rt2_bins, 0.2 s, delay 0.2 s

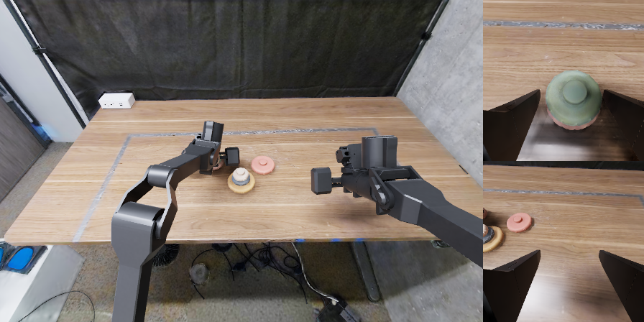R 415 -220 142, 76 6 -64, 8 -100 -1, 75. L 596 139 31, 70 6 -71, 7 -100 -2, 79. Camera 15 40 622, 69 -1 -72, -2 -100 -1

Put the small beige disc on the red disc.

0 128 128 128 128 128 128 32 126 126 140 128 128 126 17
